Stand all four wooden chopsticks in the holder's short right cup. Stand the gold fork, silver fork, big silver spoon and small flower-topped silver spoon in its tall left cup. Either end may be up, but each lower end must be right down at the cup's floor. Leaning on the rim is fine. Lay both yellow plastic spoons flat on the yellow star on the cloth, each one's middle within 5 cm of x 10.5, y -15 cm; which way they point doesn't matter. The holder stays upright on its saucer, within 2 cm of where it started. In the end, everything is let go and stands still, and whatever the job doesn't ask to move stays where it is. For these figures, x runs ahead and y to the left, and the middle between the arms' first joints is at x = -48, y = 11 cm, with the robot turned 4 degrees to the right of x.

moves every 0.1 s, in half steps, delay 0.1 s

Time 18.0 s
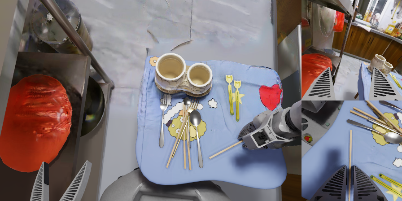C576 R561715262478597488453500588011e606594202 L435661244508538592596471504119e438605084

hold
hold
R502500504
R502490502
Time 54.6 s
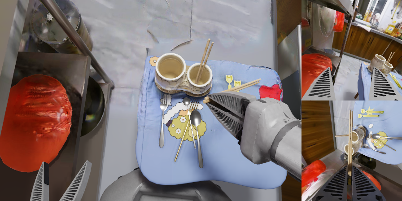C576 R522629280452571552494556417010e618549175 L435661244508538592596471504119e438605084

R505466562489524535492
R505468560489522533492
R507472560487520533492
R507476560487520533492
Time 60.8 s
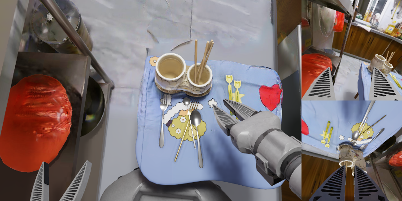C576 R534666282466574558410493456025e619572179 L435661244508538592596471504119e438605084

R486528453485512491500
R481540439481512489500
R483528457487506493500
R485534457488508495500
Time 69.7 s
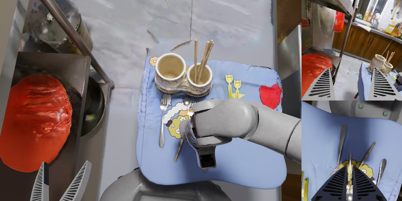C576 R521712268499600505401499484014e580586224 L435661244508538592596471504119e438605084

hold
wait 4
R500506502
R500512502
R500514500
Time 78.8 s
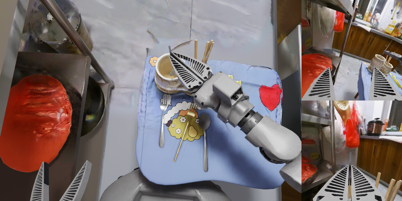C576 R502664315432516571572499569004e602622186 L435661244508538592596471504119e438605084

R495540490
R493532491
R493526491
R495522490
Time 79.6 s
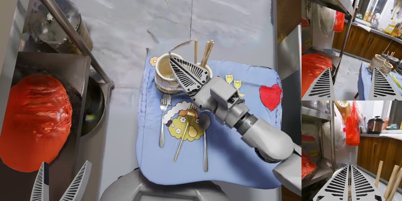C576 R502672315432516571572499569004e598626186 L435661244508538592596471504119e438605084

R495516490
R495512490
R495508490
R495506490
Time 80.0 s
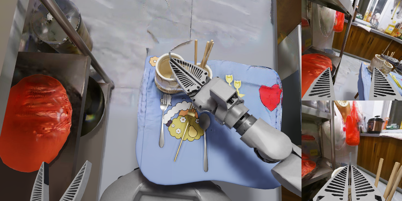C576 R502674315432516571572499569004e597627186 L435661244508538592596471504119e438605084

R495506490
R496504494e495510492
R498502496
R498510496
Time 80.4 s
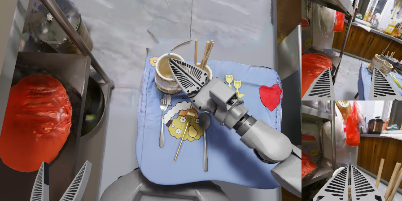C576 R501674314431515571572498570004e597627186 L435661244508538592596471504119e438605084

R498504498
hold
hold
hold
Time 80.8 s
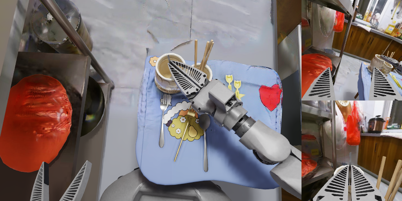C576 R501675314431516571572499570004e597628185 L435661244508538592596471504119e438605084

hold
hold
hold
R500498500500502500514
R500498500500502500514
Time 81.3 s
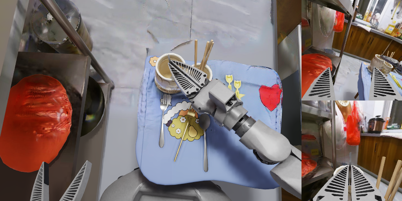C576 R501675314431516571572499570005e597628185 L435661244508538592596471504119e438605084

R511494493502500498511
R521488484
R534478471503498486500
R543474460506498475500
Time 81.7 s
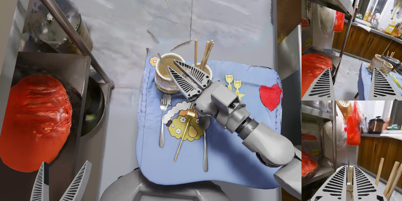C576 R503674311431517570571497570016e600625183 L435661244508538592596471504119e438605084

R545470460507496467500
R537476459509494463500
R531480463511494461500
R527486464509492463500
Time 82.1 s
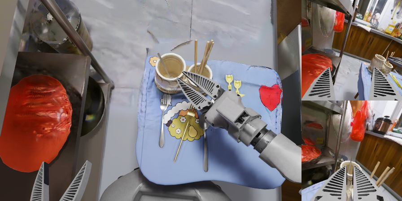C576 R509670301433529568564477573016e611614177 L435661244508538592596471504119e438605084

R526492468509490463500
R524498470509490463500
R518502470509490463500
R514506471509488463500
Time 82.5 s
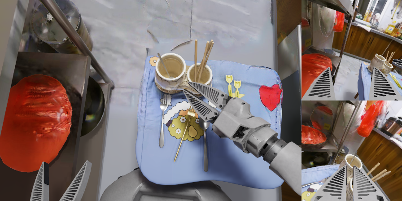C576 R514670294438543566549456575016e616607173 L435661244508538592596471504119e438605084

R512510473507486463500e505490492
R510512475507486465500e502496496
R507530467505486465500
R506530471505484465500
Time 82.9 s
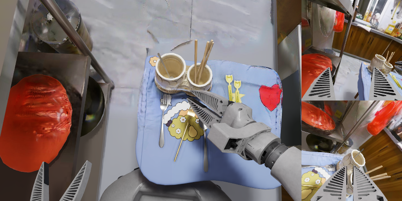C576 R516673288444555562527441576016e617604173 L435661244508538592596471504119e438605084

R502522480505482465500
R499522482505482467500
R495522484505482467500
R495526484503482468500
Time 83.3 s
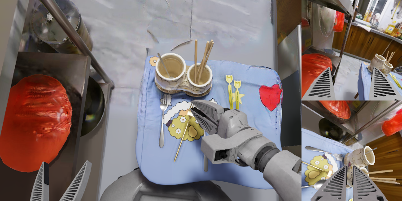C576 R518680284451565558505436576016e616604174 L435661244508538592596471504119e438605084

R491524489503480468500
R491524491503478468500
R489524491503478468500e479518536
R492526495501480468500e475520538
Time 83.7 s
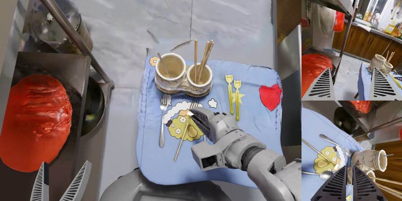C576 R519687280463577552474437573016e613606182 L435661244508538592596471504119e438605084

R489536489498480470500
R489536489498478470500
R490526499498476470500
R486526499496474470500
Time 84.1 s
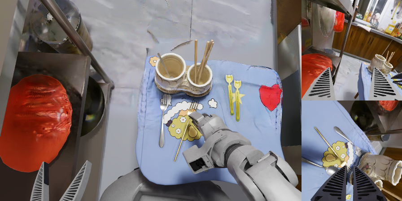C576 R519696278475585546450448569016e607609190 L435661244508538592596471504119e438605084

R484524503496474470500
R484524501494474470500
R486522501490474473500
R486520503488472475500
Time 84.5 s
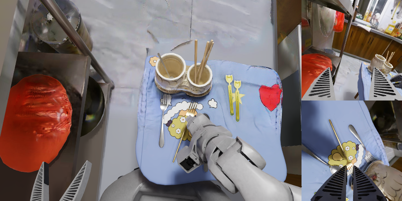C576 R519703277488592537429466562016e600609201 L435661244508538592596471504119e438605084

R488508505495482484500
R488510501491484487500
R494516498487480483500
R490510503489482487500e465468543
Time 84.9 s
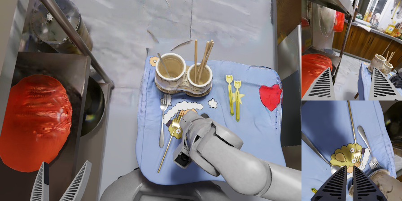C576 R518706277495595530419479555016e593608209 L435661244508538592596471504119e438605084

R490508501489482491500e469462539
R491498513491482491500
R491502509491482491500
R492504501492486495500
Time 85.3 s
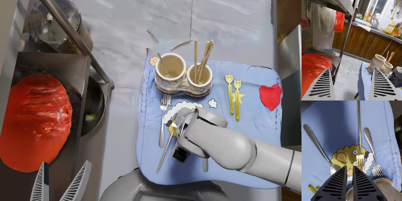C576 R518709277502598520411492544016e585602217 L435661244508538592596471504119e438605084

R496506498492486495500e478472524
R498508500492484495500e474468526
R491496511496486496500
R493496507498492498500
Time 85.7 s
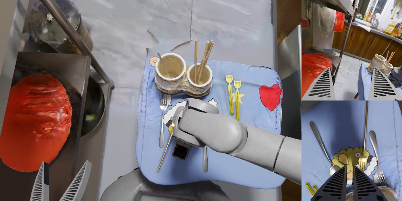C576 R518711277504599515407499537016e581599221 L435661244508538592596471504119e438605084

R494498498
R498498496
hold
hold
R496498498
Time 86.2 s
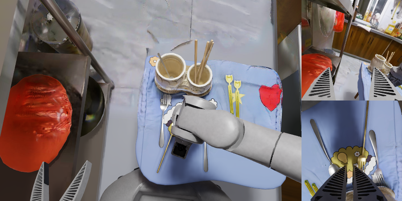C576 R517711278505599514406500534016e579598222 L435661244508538592596471504119e438605084

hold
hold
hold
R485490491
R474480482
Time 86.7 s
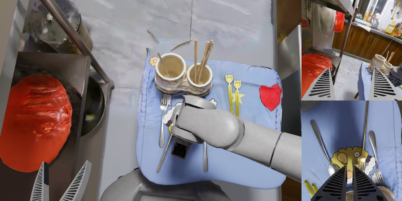C576 R517711277505599514406500533016e579598222 L435661244508538592596471504119e438605084

R464484479500502500500
R460492479e481480514
R464498479500504502500e479476516
R469492492
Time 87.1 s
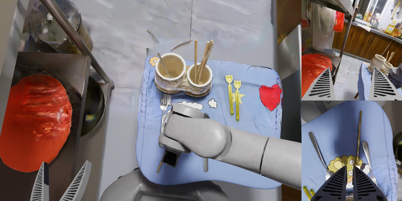C576 R510709271505599512406500534016e576596223 L435661244508538592596471504119e438605084

R480494498
R485502493
R489506493e485484509
R491508493e485482509
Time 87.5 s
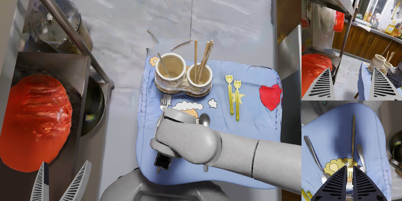C576 R506708271504599514406499535016e574595225 L435661244508538592596471504119e438605084

R488500505
R490504501
R492506499
R494508496e487490507
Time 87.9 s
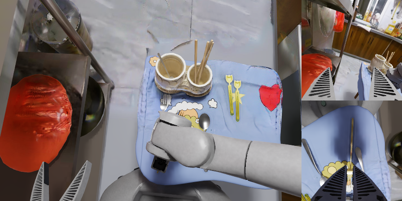C576 R504710269504599513406499534016e572592226 L435661244508538592596471504119e438605084

R496508496e489486507
R497496508
R501498510
R502500506
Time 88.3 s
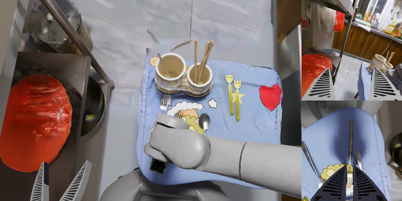C576 R503711268504599513406499534016e571591227 L435661244508538592596471504119e438605084

R500500504
R500500504
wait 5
R500506500
R500512500
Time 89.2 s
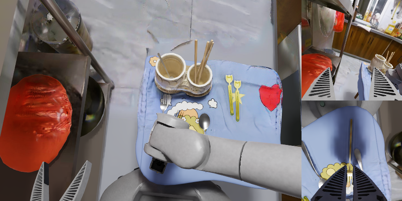C576 R504711268504599513406499535016e570591227 L435661244508538592596471504119e438605084

R502516498
R502514496
R500514498
R500514498e490498503
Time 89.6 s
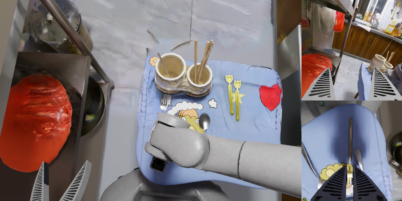C576 R504713269504599513407499536016e570592227 L435661244508538592596471504119e438605084

R500514496e490496503
R498502500
hold
hold
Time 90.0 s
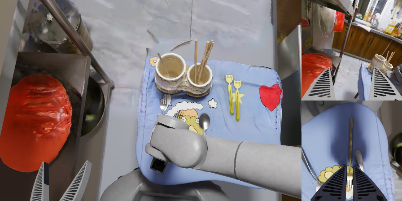C576 R504715268504599513406499535016e569592227 L435661244508538592596471504119e438605084

hold
R500500500502500500484
R500500500502500500484
R498500500500500500494
R500500502500500500494
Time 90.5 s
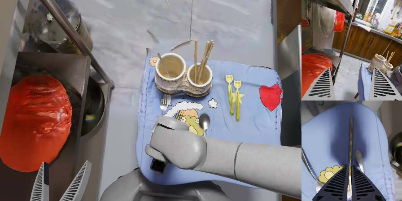C576 R504715268504599514407499536007e569592227 L435661244508538592596471504119e438605084

R500500500500500500494
R498490498
R498482496
R498460494
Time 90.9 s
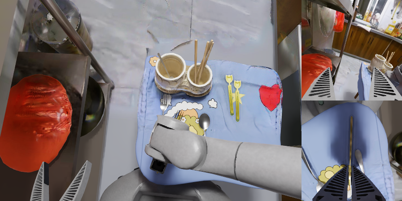C576 R504714268504599514406499535007e569591227 L435661244508538592596471504119e438605084

R497444492
R498460500
R502486504
hold
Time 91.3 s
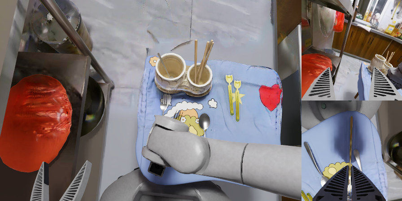C576 R503707267504599514406499535007e571586228 L435661244508538592596471504119e438605084

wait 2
R500472506504492498494
R501446514508484495494
R500428526514474495494
R501422532520468494494
